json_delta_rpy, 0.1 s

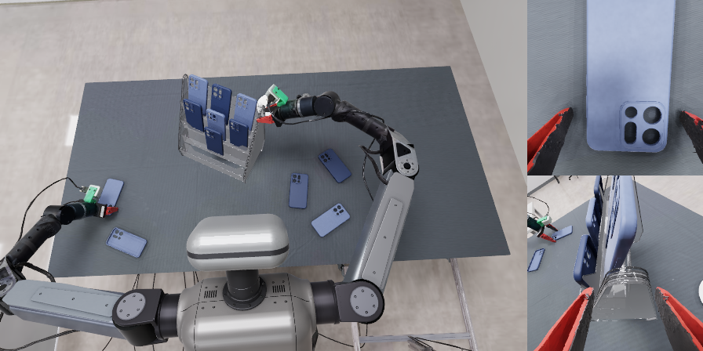R 585 -73 288, 24 80 -55, 83 -46 -31, 51. L 375 591 16, 33 -10 -94, -28 -96 0, 97. Camera 79 -44 1141, 32 -2 -95, -8 -100 -1

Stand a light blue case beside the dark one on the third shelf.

{"right": {"grip": 0.38}, "left": {"position": {"x": 0.5, "y": 0.1, "z": -0.2}, "rotation": {"roll": 0.0, "pitch": -0.5, "yaw": 0.4}, "grip": 0.59}}
